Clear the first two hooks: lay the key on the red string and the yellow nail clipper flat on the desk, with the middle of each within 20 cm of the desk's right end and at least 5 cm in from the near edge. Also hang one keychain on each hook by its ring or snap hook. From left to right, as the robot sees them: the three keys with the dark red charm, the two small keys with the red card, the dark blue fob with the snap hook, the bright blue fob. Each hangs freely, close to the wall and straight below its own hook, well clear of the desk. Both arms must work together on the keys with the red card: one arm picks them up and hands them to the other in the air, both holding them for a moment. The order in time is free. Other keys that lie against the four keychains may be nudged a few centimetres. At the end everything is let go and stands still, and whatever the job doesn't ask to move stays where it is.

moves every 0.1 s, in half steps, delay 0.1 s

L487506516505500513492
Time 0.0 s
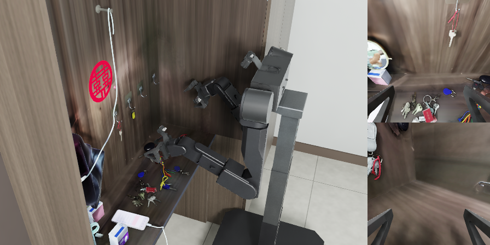C534 R511771706427561532444421523099e597782671 L465771598413535535538502593099e569782545

R501504497 L474516532511500526491
R501504497 L472540542510502524486
L472548553512504523492
L469540550511502526488
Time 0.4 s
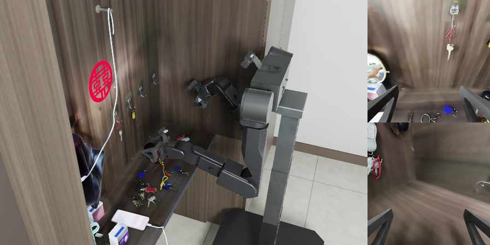C534 R511771706427561532444421523099e597782671 L460770603408513537537502593085e569783547

L469540550512502523492
L469542552512502523487
L469542552510502524492
L468544554510502524487
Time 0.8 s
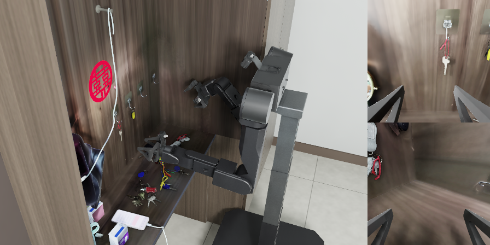C534 R511771706427561532444421523099e597782671 L453774611408485536537501593066e563783554

L468544554512504523492
L469544552510504520487e438492534
L475540545507502517492e442490528
L481536538505504513495
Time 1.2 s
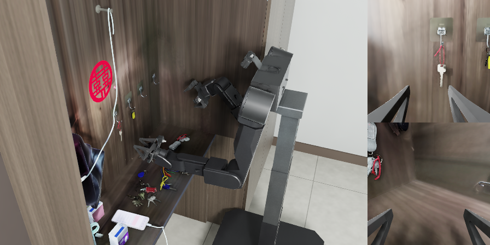C534 R511771706427561532444421523099e597782671 L448777618413465534537500593052e555782560

L488530524
L491526521501502502492
L495516524503502507492
L493516529505502507495
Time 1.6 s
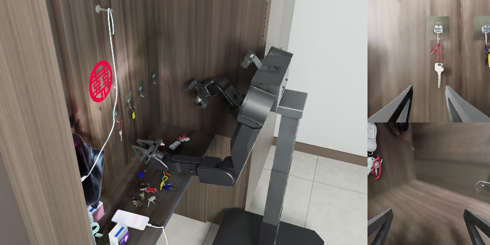C534 R511771706427561532444421523099e597782671 L446780620416458534537501593044e549781563

L492514527504502505500
L493518525502504506500e469488513
L494518522502504506500e465488510
L492516523500504504500
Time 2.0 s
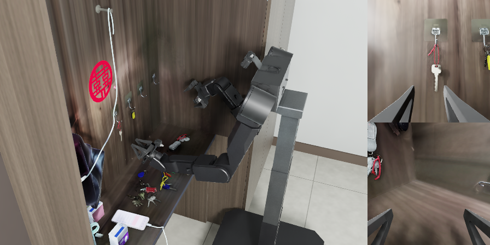C534 R511771706427561532444421523099e597782671 L444781624419451532537499593041e544779566

L495512513
L499512507
L502508506
L502506506
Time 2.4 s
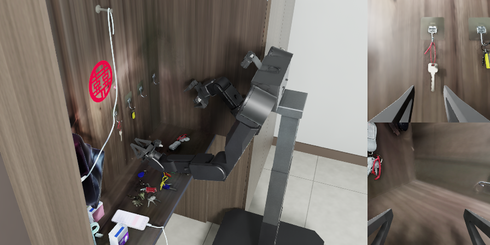C534 R511771706427561532444421523099e597782671 L443781626420449532538500593041e541778567

L502506506
L502506506
L502506504
L502502504
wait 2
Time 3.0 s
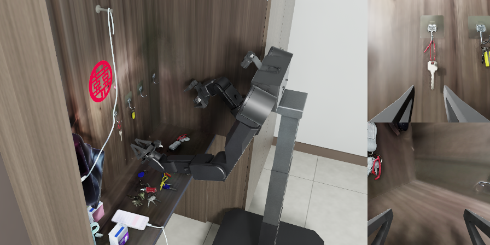C534 R511771706427561532444421523099e597782671 L443782626420450533538500593041e540778568

hold
L481488512
L462476522
L448466530
L454468530
L473486524
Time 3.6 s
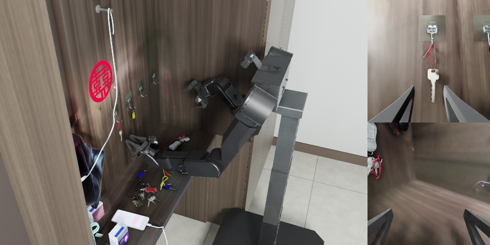C534 R511771706427561532444421523099e597782671 L436777629421449533538501593041e534775570

L482498520
L484498518
L481492517
L486486512
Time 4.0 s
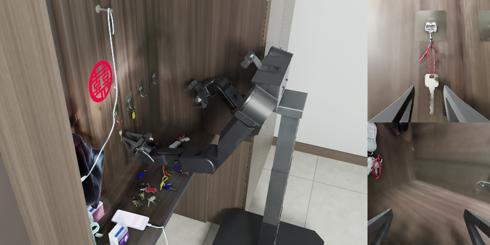C534 R511771706427561532444421523099e597782671 L431775632420449533538501593041e528772573

L482488514
L476488516
L482490514
L493492509e486490502
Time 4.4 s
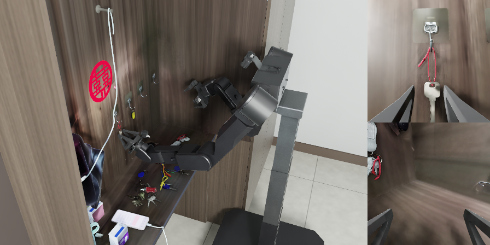C534 R511771706427561532444421523099e597782671 L427773634420449533538501593041e525769575

L502506504e495498498
L505508507
L502504499
L501504497
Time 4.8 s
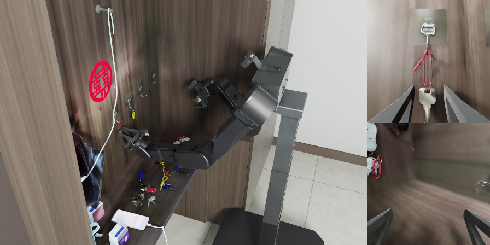C534 R511771706427561532444421523099e597782671 L427772635420449533538500592041e524768576

L501504497
hold
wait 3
L499502498500500500460
L499500498500500500460
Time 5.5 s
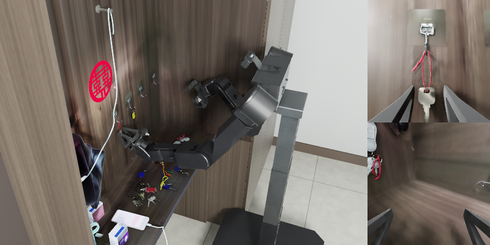C534 R511771706427561532444421523099e597782671 L427772636420449533538500592035e524768576

L500500500500500500472
L500500500502500499479
L500498500502500499479
L499500498500498500479
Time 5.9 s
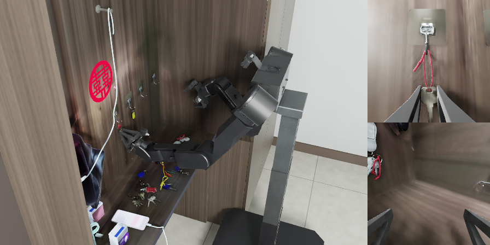C534 R511771706427561532444421523099e597782671 L427772635420449533538500592022e524768575

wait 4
L503480497
L507462495
L530454488
L551464483
L568490487495510498490
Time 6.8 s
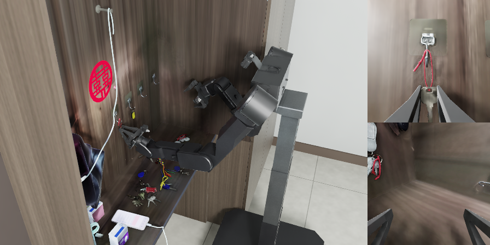C534 R511771706427561532444421523099e597782671 L429767635419451532537499593021e528771573

L574506495487516490490
L568512508482522488490
L562512520481524486490
L558514526480526484490
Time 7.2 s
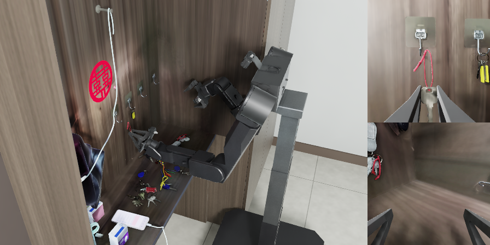C534 R511771706427561532444421523099e597782671 L441773634417465544546502589021e539777564

L558518526480526484490e515504446
L559524523480526484490e511500448
L559526523480528482490
L559526523481526480490
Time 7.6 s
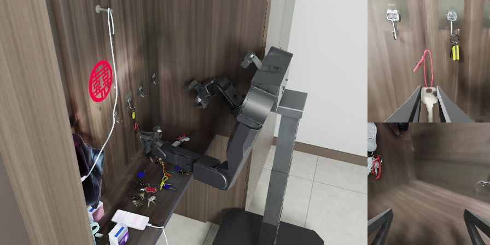C534 R511771706427561532444421523099e597782671 L450779638423485562561507579021e542778555

L560526525482526482490
L561526527482526482490
L560530525479526481490
L561530527480526482490
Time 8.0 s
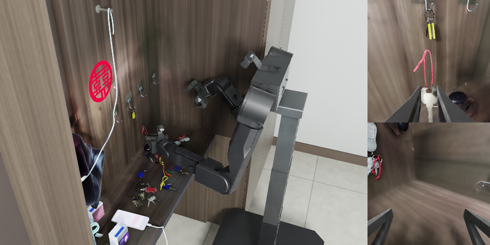C534 R511771706427561532444421523099e597782671 L460786643434507574575506566021e543778549

L562530529480528484490
L566532533479530485490
L564534534478530488490
L561530538478530489490
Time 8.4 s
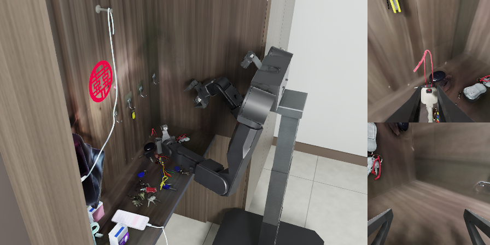C534 R511771706427561532444421523099e597782671 L472795648450528582586504550021e542777546

L558528541479530491490
L532510530488518496490
L532516530486518497490
L548532537481524495490
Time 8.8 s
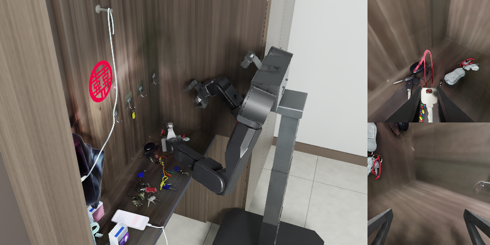C534 R511771706427561532444421523099e597782671 L481800653466541585593505535021e538776547

L541522535488522496490
L536522535487520499490
L548530543482526499490
L544522544487524499490
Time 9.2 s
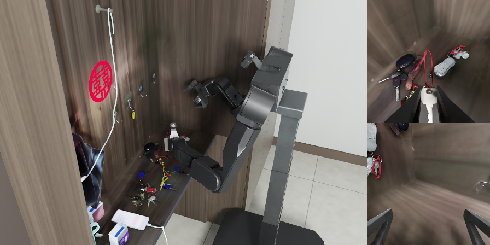C534 R511771706427561532444421523099e597782671 L488806658479552583598506521021e534774550

L543522545487522499490
L548530543483526501490
L542524539486522502490
L544522544485522500490
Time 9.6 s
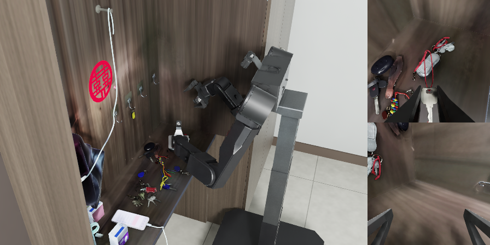C534 R511771706427561532444421523099e597782671 L498812666493561579600506504021e529772557

L549530545483528501490
L538524540487522501490
L543524541485522500490
L551532539480526499490
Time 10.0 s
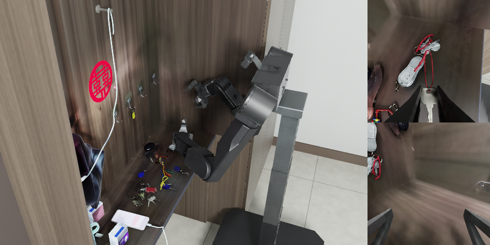C534 R511771706427561532444421523099e597782671 L504816672504568574599505490021e526771565

L541526537485522500490
L542522543486522502490
L543532536481526501490
L538530534483522501490
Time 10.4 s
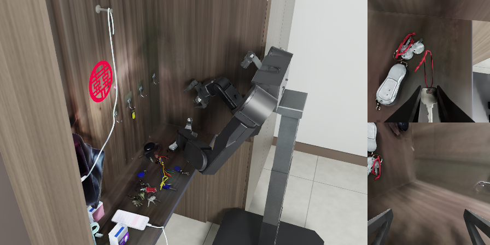C534 R511771706427561532444421523099e597782671 L512821678515575564597503475021e523768574

L530528531489516500490
L521534519492512501490
L515540509490508502490
L515530509492508501490
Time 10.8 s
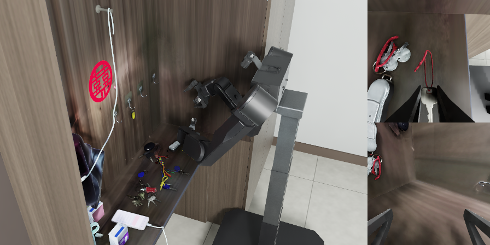C534 R511771706427561532444421523099e597782671 L517827683521579557594500466021e522765584

L511520511496506502490
L506516508
L503516503
L503518503
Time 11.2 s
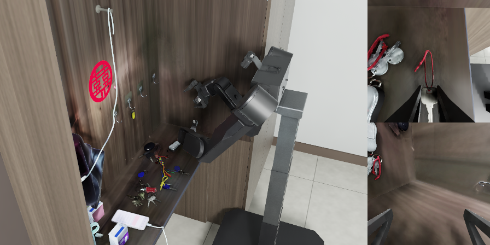C534 R511771706427561532444421523099e597782671 L519831684523580556593499463021e522763588

L503516507e489484520
L504512509e488482522
L502506506
L502502504
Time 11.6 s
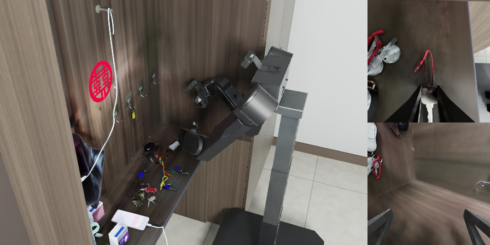C534 R511771706427561532444421523099e597782671 L519835684522580555593500463021e520762590

L504500505
L505498507
L505498507
L502496506
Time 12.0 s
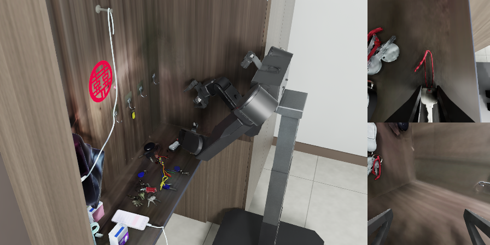C534 R511771706427561532444421523099e597782671 L519835684522581555593500463021e520762591

L500496504
hold
hold
hold
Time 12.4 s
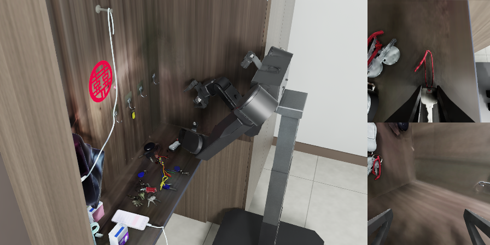C534 R511771706427561532444421523099e597782671 L519835685522581555593500462021e520761591

L500500500500500500525
L500500500500500500525
L500500500500500500523
L500500500500500500506
hold
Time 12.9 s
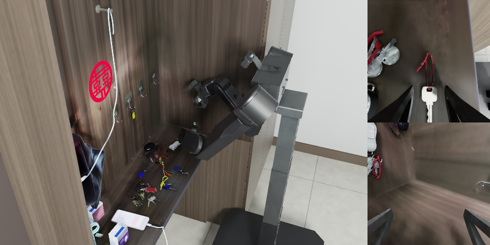C534 R511771706427561532444421523099e597782671 L520835685522581555593500462044e520761591

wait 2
L502458478
L504418457
L490408450508486499500
L477446434501474497500
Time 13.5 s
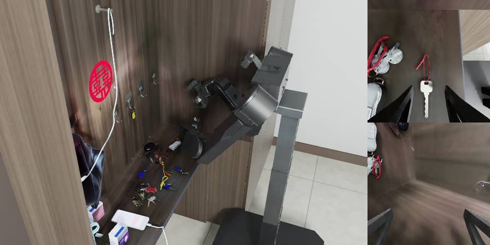C534 R511771706427561532444421523099e597782671 L519825681521582553593499464045e520764584

L484470446500478496500
L477480451500474496500
L463484448496464495500
L462496434493462494500
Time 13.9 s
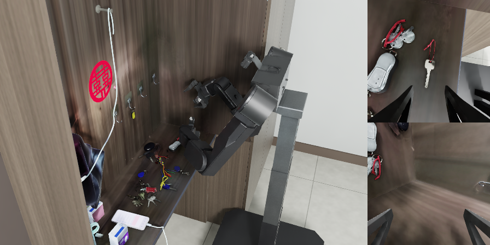C534 R511771706427561532444421523099e597782671 L514819672513583554598496482045e524769571

L461502427493462494500
L460500430493460494500
L459496433495460493500
L462496435495462493500
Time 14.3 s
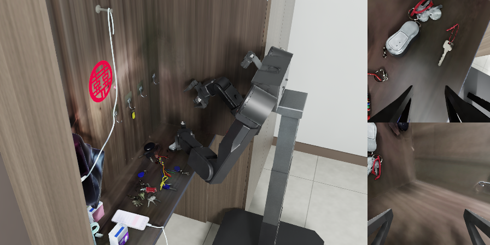C534 R511771706427561532444421523099e597782671 L506819660503586551599491510045e530773562

L459498433493462494500
L458498431493460494500
L458498431491460495500
L460500430491462495500
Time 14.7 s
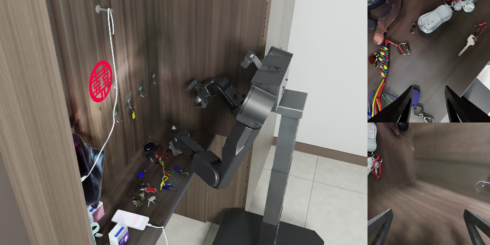C534 R511771706427561532444421523099e597782671 L497819647493589544591487540045e536776556

L458500431492462497500
L456500425490460498500
L458502424490460496500
L459500426491460495500
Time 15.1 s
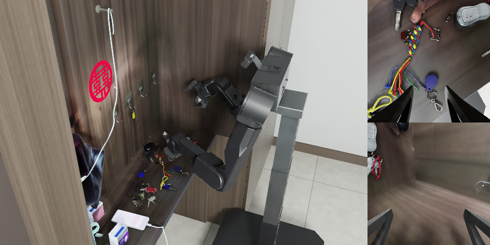C534 R511771706427561532444421523099e597782671 L490819638487592537578487561045e539777553

L457500427492460497500
L458500429490460498500
L460502430490462496500
L461500432491462495500
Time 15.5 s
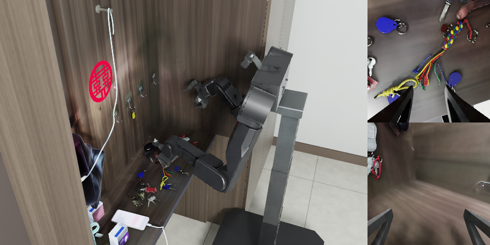C534 R511771706427561532444421523099e597782671 L482819625481595527558489581045e541777552

L458502429490460496500
L456502430490460496500
L458504431491460493500
L456498440491464495500e477490497
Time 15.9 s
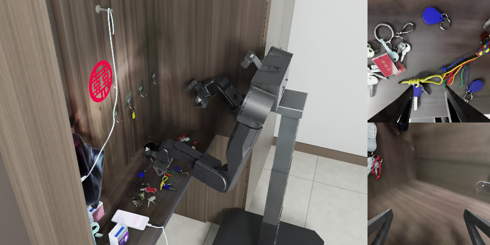C534 R511771706427561532444421523099e597782671 L475820612480597514533493594045e541777552

L460496451492470497500e474488495
L466500455493476499500
L482504466495486498500
L483504464493488499500
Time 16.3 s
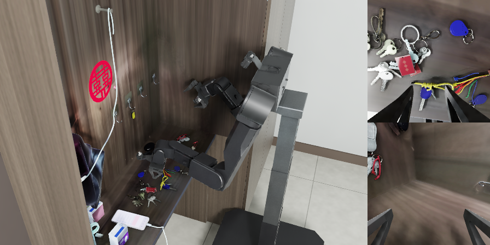C534 R511771706427561532444421523099e597782671 L469819607482598509515494599045e537776553

L480500463494486500500
L477496464496484500500
L480498467496486500500e480488484
L481498469494488500500e480488482
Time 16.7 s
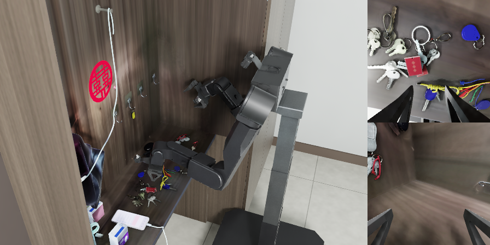C534 R511771706427561532444421523099e597782671 L467819603483598505506496600045e536776553

L483498468492494501500
L484500472494492500500
L487502475496492500500
L488500477496494502500
